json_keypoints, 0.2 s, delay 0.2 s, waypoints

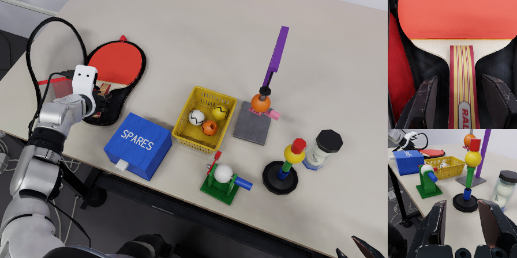R 249 -261 144, 54 84 -11, 84 -53 8, 32. L 386 363 16, 70 19 -69, 27 -96 0, 44. Camera 74 -59 687, 43 21 -88, 44 -90 0
{"right": {"points": [184.4, -361.6, 157.6, 227.3, -247.7, 141.9, 270.7, -275.1, 146.2]}, "left": {"points": [301.9, 339.6, 98.2, 394.7, 332.1, 16.0, 377.4, 393.7, 15.7]}}

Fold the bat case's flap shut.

{"right": {"points": [184.4, -362.2, 157.2, 227.4, -248.4, 141.5, 270.8, -275.9, 145.7]}, "left": {"points": [292.0, 339.0, 124.5, 384.7, 330.2, 42.2, 367.5, 392.6, 41.6]}}
